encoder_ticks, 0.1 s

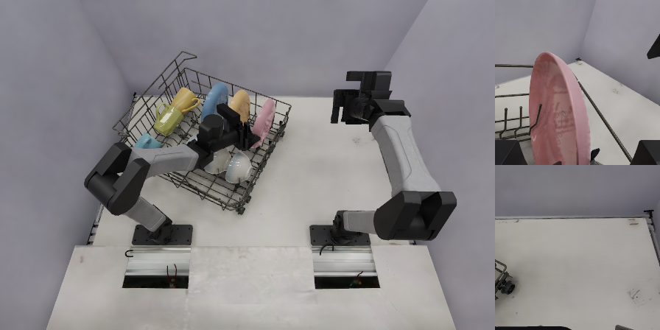R joints -1 72 71 -41 0 0, 335 -310 232, 73 -1 -68, -1 -100 0, 74. L joints -38 88 42 33 16 -11, 313 -12 160, 57 -79 -22, -75 -61 25, 33. Camera -191 10 855, 49 0 -87, 0 -100 0
2038,2873,2854,1577,2045,2046,74,1612,3045,2521,2423,2229,1919,33

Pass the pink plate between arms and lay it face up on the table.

2038,2873,2854,1577,2045,2046,74,1605,3076,2553,2439,2218,1916,33
